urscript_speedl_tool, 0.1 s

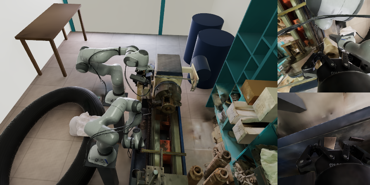R 23 1690 825, 12 99 -5, 41 -1 91, 78. L 11 1014 1054, -7 100 3, -91 -7 41, 61. Camera 1706, 0 72 70, 100 0 0

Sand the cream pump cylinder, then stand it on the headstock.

speedl(in_tool([0.004, 0.005, 0.031, 0.01, -0.04, 0.03]), a=5) # right
rq_move(30) # right
speedl(in_tool([0.000, 0.000, 0.000, 0.00, 0.00, 0.00]), a=5) # left
rq_move(192) # left
